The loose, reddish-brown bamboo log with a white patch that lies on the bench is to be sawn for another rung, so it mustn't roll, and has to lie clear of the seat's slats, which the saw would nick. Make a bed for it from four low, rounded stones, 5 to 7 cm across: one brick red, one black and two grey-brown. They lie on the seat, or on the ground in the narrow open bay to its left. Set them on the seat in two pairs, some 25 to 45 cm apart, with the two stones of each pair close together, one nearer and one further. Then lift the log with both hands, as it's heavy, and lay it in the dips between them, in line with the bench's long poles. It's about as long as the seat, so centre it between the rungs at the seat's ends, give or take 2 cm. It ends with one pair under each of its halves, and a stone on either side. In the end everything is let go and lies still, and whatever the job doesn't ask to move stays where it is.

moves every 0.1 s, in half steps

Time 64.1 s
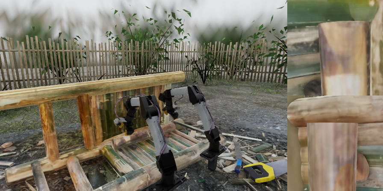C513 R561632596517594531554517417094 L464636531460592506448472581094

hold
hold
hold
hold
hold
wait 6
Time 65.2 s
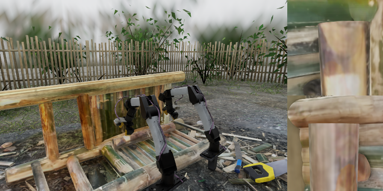C513 R561632596517593532554518417094 L463635531460592506448472581094

hold
hold
hold
hold
hold
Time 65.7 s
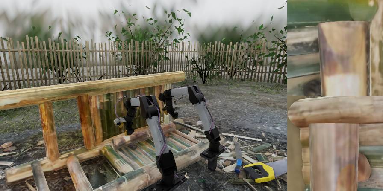C513 R561632596517593532554518417094 L463635531460592506448472581094

hold
hold
hold
hold
hold
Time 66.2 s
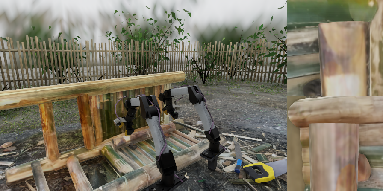C513 R561632596517593532554518417094 L463635531460591506448472581094

done
